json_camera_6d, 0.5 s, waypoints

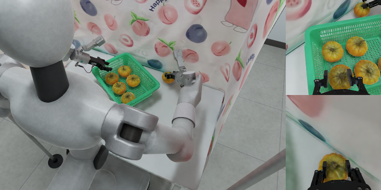R 164 -126 1207, -22 -24 94, 96 -21 17, 41. L -197 -164 1159, 67 16 73, 44 70 -56, 43. Camera 960, 0 -60 -80
{"right": {"position": [0.164, -0.126, 1.207], "rotation": [-0.160, -0.947, -0.280, 0.961, -0.214, 0.173], "gripper": 0.041}, "left": {"position": [-0.197, -0.164, 1.159], "rotation": [0.598, -0.697, -0.394, 0.442, 0.698, -0.564], "gripper": 0.043}}

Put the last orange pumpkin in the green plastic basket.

{"right": {"position": [0.161, -0.125, 1.209], "rotation": [-0.174, -0.943, -0.283, 0.957, -0.229, 0.178], "gripper": 0.042}, "left": {"position": [-0.229, -0.213, 1.180], "rotation": [0.555, -0.764, -0.329, 0.586, 0.640, -0.498], "gripper": 0.044}}
